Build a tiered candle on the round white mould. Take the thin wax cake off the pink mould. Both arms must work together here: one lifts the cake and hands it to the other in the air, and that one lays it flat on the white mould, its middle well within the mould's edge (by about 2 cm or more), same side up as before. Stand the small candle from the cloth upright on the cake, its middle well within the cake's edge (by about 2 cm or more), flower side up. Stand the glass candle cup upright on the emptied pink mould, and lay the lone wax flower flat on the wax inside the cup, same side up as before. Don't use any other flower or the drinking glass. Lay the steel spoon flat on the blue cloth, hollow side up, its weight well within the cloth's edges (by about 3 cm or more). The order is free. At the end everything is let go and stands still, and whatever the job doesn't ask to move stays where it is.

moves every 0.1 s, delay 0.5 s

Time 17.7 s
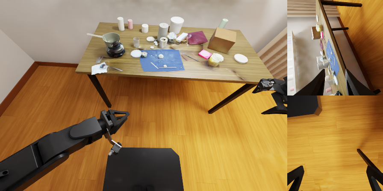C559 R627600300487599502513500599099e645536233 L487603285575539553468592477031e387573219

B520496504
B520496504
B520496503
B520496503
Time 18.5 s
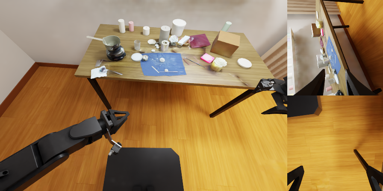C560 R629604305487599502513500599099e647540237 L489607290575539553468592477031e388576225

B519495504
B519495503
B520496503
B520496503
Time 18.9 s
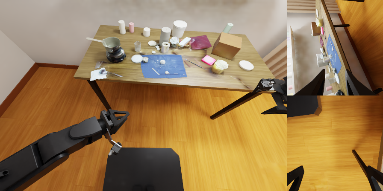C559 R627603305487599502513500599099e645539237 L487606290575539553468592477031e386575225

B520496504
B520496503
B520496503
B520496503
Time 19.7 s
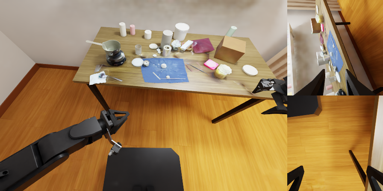C560 R627604303487599502513500599099e645540235 L487607289576539553468592477031e386576223

B519496503
B519496503
B520496503
B520496504
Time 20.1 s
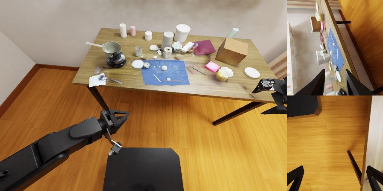C559 R625605304487599502513500599099e643541237 L484608290575539553468592477031e384577224

B520496504
B520496503
B520496503
B520496503
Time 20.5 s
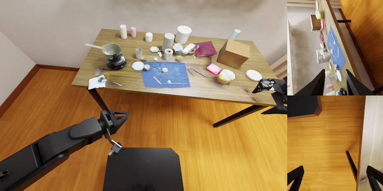C560 R629605310486599502512500599099e647541243 L489608294575539554469592477031e389577227

B520496503
B520496504
B519496504
B519496503
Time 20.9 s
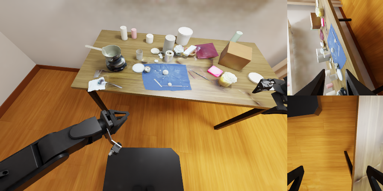C560 R627601301487599502513500599099e644537234 L486604287576539553468592477031e385574221

B519496503
B520496503
B520496503
B520496504
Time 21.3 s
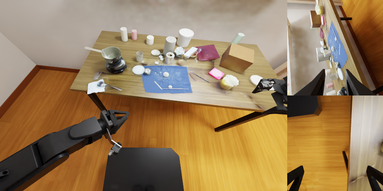C559 R625605307487599502514500599099e642541240 L484608294576539552468592477031e383577228

B520496504
B520496504
B520496503
B520496503
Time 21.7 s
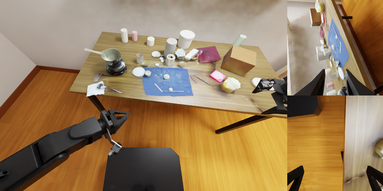C560 R628604303487599502513500599099e646540235 L487607288575539553468592477031e387576222

B520496503
B519496503
B519496503
B519496504
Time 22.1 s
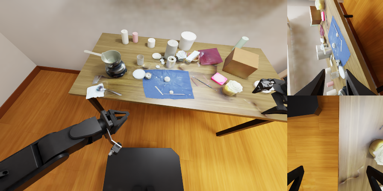C559 R629603302487599502513500599099e646539235 L488606289576539552468592477031e387575223

B520496504
B520496503
B520496503
B520497503
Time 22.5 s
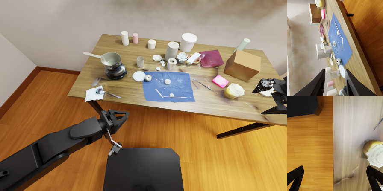C560 R627608302487599502513500599099e644544235 L486611288576539553468592477031e386581222

B520497504
B520497504
B520497503
B520497503
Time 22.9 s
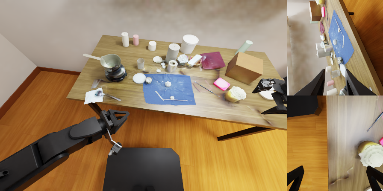C559 R625603303487599502513500599099e643539236 L485606289576539553468592477031e384576224

B520497503
B520497503
B520498504
B520498504
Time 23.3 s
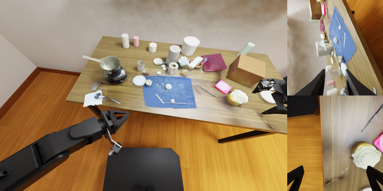C560 R626602301487599502513500599099e644538233 L486605287576539552468592477031e385574221

B520498503
B520498503
B520498503
B520498503
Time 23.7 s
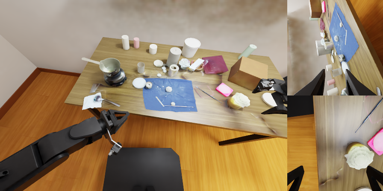C560 R626601302486599502512500599099e645537234 L486604286575539553469592477031e386574220

B520498504
B520498504
B520498503
B520498503
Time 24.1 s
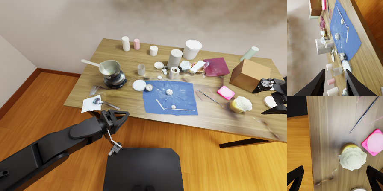C559 R626607306486599502512500599099e645543239 L486610291575539554469592477031e386579224

B520498503
B520498503
B520498504
B520498504
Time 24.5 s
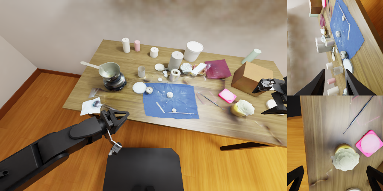C559 R627603304487599502513500599099e644539236 L486606289575539553468592477031e386575223

B520498504
B520498503
B520498503
B520498503
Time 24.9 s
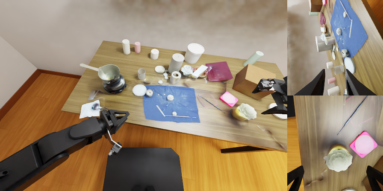C559 R627603303486599502513500599099e645539236 L487606288575539553468592477031e387575222

B520498503
B520498503
B520498503
B520498503
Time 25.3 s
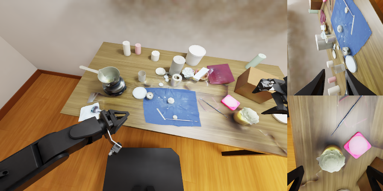C560 R625599301487599502513500599099e642535234 L484602287576539553468592477031e384572221

B520498504
B520498504
B520498503
B515499502
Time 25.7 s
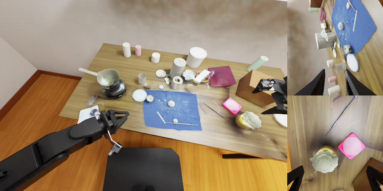C560 R628603303486599502513500599099e646539235 L487606288575539553468592477031e387576222

B511500501
B506500501
hold
hold
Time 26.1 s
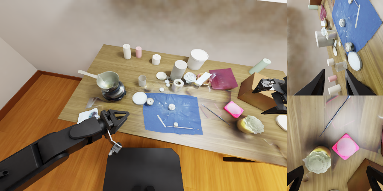C560 R629605305486599502513500599099e646540238 L488607290575539553468592477031e388577224

hold
hold
R504505502499500499490
R509511503499500497490
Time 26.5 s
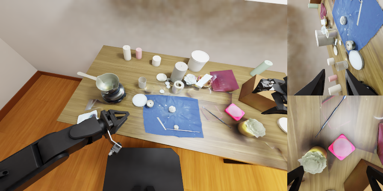C561 R628603301487599502514500599099e645540233 L487606288576539552468592477031e386576223

R512520507500501496476
R512524508500501495481e493517508
R512526507499502496472e494513510
R516526506498501494482
R513526509499501495472
R509527509500501496482e497497516
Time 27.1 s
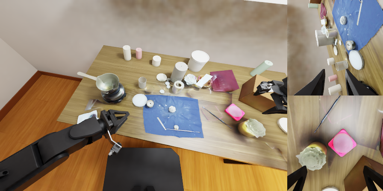C561 R632607301492600501513500599084e644542234 L487606288576539552468592477031e386576223

R512527506499500495474e499491517
R518526499497500493484
R517529499498502495492
R509535500
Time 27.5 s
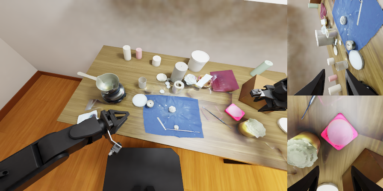C561 R640617303503600499515500599045e642548237 L487606288576539552468592477031e386576223

R499530500e494503516
R498519499e496500512
R503505500
R502501501
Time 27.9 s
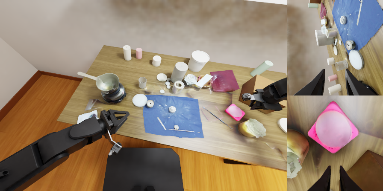C561 R646629305510600499516499599014e640548243 L487606288576539552468592477031e386576223

R500499502
R499499502
R499499502
R499499502
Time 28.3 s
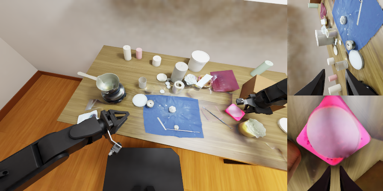C561 R647639304509600498516501599014e639549247 L487606288576539552468592477031e386576223

R499499502
hold
hold
hold
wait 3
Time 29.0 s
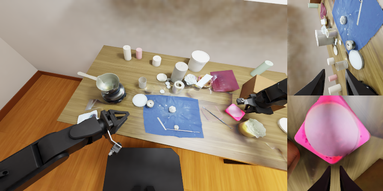C561 R647639305510600498516500599014e639549247 L487606288576539552468592477031e386576223

R499501499
R499502497
R498502497
R499501497
R498503497
R499504497
R499506496
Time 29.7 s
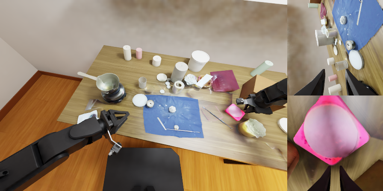C561 R647639305510600498516500599014e639549248 L487606288576539552468592477031e386576223

R500507495
R500506496
R499506496
R500506496
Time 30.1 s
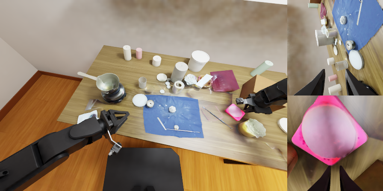C561 R647639306510600499516499599014e639549248 L487606288576539552468592477031e386576223

R500506496
R500500500500500500500
hold
R499500499
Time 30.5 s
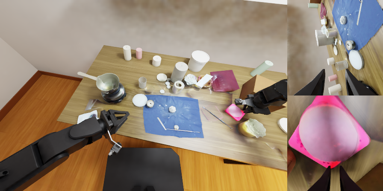C561 R647641306510599499516499599014e638550248 L487606288576539552468592477031e386576223

R499500498
R499500498
R495500498
R491501498
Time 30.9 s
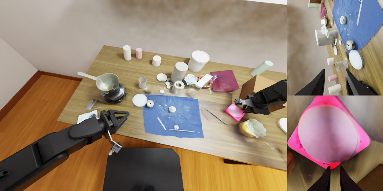C561 R647642306509600499516499599014e638550248 L487606288576539552468592477031e386576223

R487500499
R483502498
R480503499
R478505499
R482505499499498503500
R480505498499498503500
R479504499
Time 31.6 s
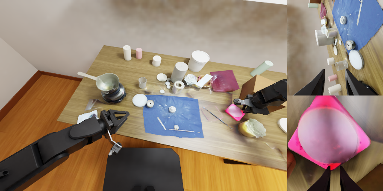C561 R646642306512599499517499598014e638551248 L487606288576539552468592477031e386576223

R477505498499498504500e499501501
R478505497499498504500e499500501
R480503496499497502500
R479503496499498503500
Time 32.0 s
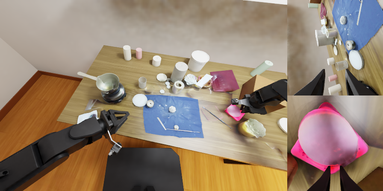C561 R644641306513599499518499598014e637552247 L487606288576539552468592477031e386576223

R482504496499498503500
R485505496499498503500
R487505496499498503500
R487505496499499503500
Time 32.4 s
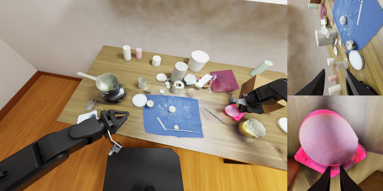C561 R640641306513599499518499598014e637553248 L487606288576539552468592477031e386576223

R488505497
R500500500500500500500
R500500500
hold
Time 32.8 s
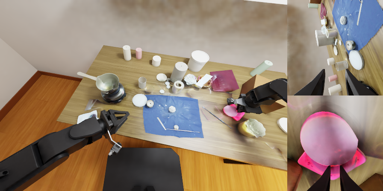C561 R639641306513599499517499598014e637553247 L487606288576539552468592477031e386576223

R498500500
hold
R498500500
R498500500
